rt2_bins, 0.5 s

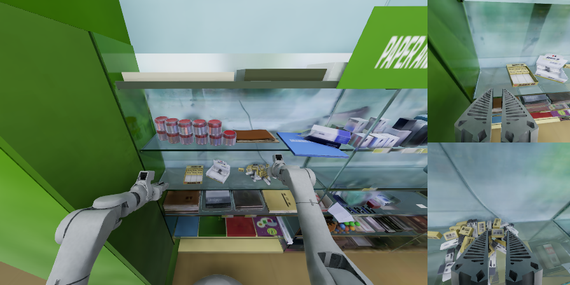R 683 -370 61, 76 -20 -61, -16 -98 12, 50. L 527 300 98, 80 -8 -59, -10 -99 0, 25. Base. Camera 59 25 638, 87 0 -50, -1 -100 0

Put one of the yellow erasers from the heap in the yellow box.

0 138 125 122 128 128 129 195 128 128 128 128 128 128 203 128 128 128
